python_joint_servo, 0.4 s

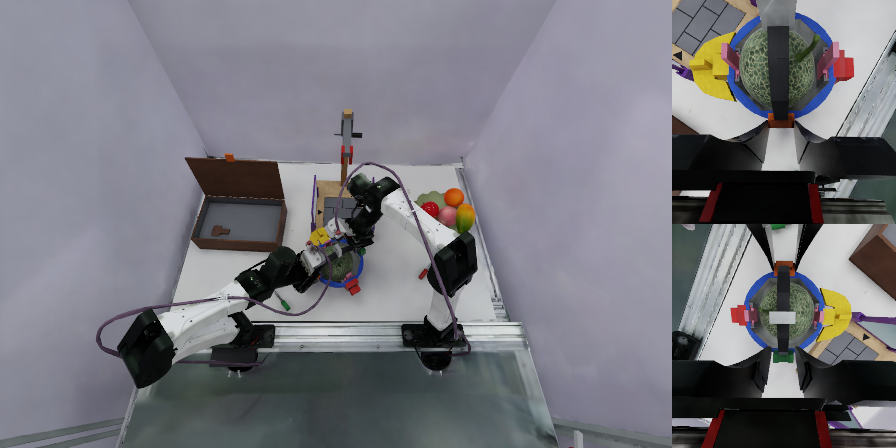R joints 36 107 99 -79 -35 -85, 252 -41 173, -30 49 -82, 85 52 0, 41. L joints -47 56 25 -6 10 9, 178 83 97, 40 -70 -59, -86 -50 0, 40. Camera -132 25 973, 50 -2 -87, -1 -100 2
right.servo_j([0.620, 1.860, 1.730, -1.373, -0.614, -1.479])
right.gripper.move(0.041)
left.servo_j([-0.817, 0.971, 0.433, -0.107, 0.180, 0.152])
left.gripper.move(0.040)

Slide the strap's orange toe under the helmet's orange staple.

right.servo_j([0.668, 1.844, 1.653, -1.276, -0.577, -1.403])
right.gripper.move(0.042)
left.gripper.move(0.000)
